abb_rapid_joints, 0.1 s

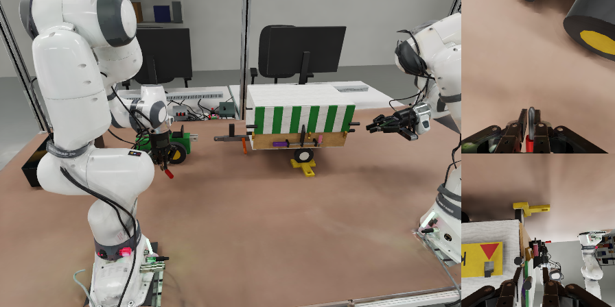R joints -128 -39 99 -139 80 64 23, 407 -454 204, 4 95 -31, -100 5 3, 25. L joints -7 1 -6 -153 1 155 -40, 407 441 75, 1 1 -100, 46 -89 0, 10. Camera -546 287 723, 84 -11 -53, -13 -99 1
T_ROB_R: MoveAbsJ [-128.1,-39.1,98.8,-139.5,80.0,63.8,22.5], vmax, fine, tool0;
T_ROB_R: g_MoveTo 25.2;
T_ROB_L: MoveAbsJ [-6.6,1.0,-6.1,-152.8,0.6,155.3,-39.5], vmax, fine, tool0;
T_ROB_L: g_MoveTo 9.8;

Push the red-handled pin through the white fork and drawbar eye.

T_ROB_R: g_MoveTo 25.3;
T_ROB_L: MoveAbsJ [-6.7,0.9,-6.2,-152.6,0.3,154.8,-39.8], vmax, fine, tool0;
T_ROB_L: g_MoveTo 0.0;
